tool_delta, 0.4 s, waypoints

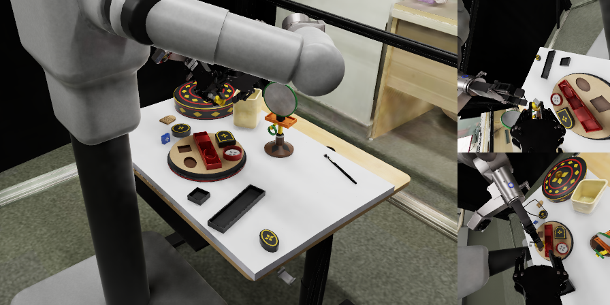R -6 560 1129, -64 70 32, 77 60 22, 61. L -27 591 1153, 49 48 -73, -64 77 8, 20. Camera 783, 0 55 83, 100 0 0

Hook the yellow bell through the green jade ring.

R426532420471515499501 L467505530523486460480
